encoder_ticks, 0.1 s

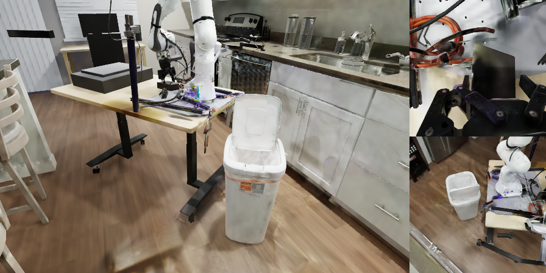R joints -144 9 -44 -157 10 151 -13, -331 62 -133, 20 -2 -98, -5 -100 1, 88. Camera 689 -1147 314, -45 75 -49, 86 52 0
413,2151,1550,259,2159,3769,1901,88

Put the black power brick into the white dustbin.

396,2190,1580,265,2209,3786,1865,88
